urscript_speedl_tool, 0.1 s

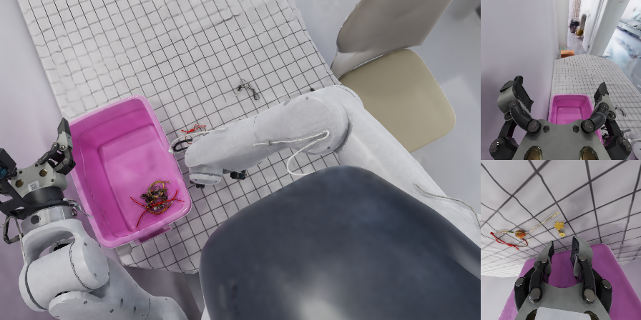R -120 1008 146, -17 99 3, -6 2 -100, 32. L -361 552 145, -43 12 90, 90 0 43, 121. Camera 1043, 0 98 18, 100 0 0

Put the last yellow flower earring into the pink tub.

speedl(in_tool([-0.007, 0.006, 0.057, -0.03, -0.25, 0.04]), a=5) # right
rq_move(188) # right
speedl(in_tool([0.000, 0.000, 0.000, 0.00, 0.00, 0.00]), a=5) # left
rq_move(0) # left
